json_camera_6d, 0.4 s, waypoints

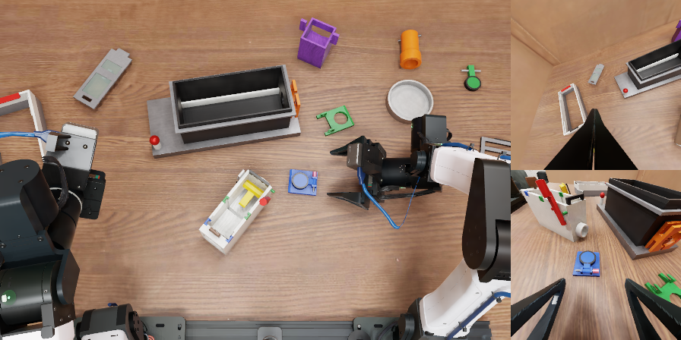R 156 7 901, -88 2 48, 11 -97 24, 81. L -263 -19 669, -13 -59 80, 93 20 30, 0. Camera 895, 1 -31 -95
{"right": {"position": [0.156, 0.007, 0.901], "rotation": [-0.469, -0.260, -0.844, 0.107, -0.965, 0.238], "gripper": 0.081}, "left": {"position": [-0.263, -0.019, 0.669], "rotation": [0.336, -0.781, -0.527, 0.933, 0.199, 0.299], "gripper": 0.000}}

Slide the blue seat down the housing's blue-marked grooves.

{"right": {"position": [0.136, 0.025, 0.915], "rotation": [-0.467, -0.318, -0.825, 0.109, -0.947, 0.303], "gripper": 0.082}, "left": {"position": [-0.264, -0.018, 0.669], "rotation": [0.336, -0.783, -0.524, 0.933, 0.197, 0.302], "gripper": 0.000}}
